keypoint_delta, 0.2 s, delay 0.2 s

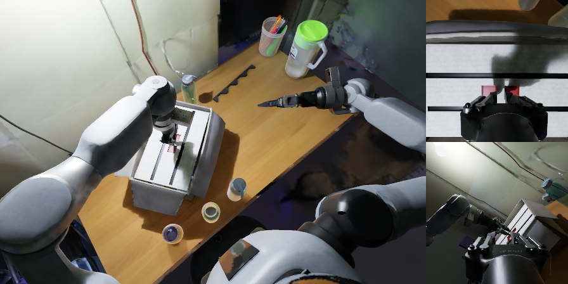R 160 622 397, -99 16 -3, 12 85 52, 32. L -149 776 326, -1 100 1, -24 1 -97, 16. Camera 963, 0 92 39, 100 0 0

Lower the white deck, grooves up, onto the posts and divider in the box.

R500500500500500500500500500 L501513499503500515496501484
